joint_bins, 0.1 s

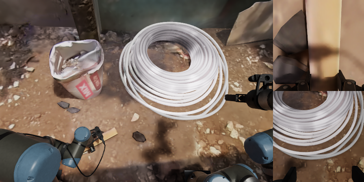R joints -72 -55 -111 -79 83 16, 376 -499 575, 46 -1 -89, -1 -100 1, 88. L joints -108 -108 -153 -10 92 40, 238 229 74, 0 1 -100, -85 -52 0, 42. Camera 56 8 1223, 46 -7 -89, 0 -100 7

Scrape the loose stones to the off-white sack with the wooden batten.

128 128 128 128 128 128 255 131 127 129 128 128 134 5
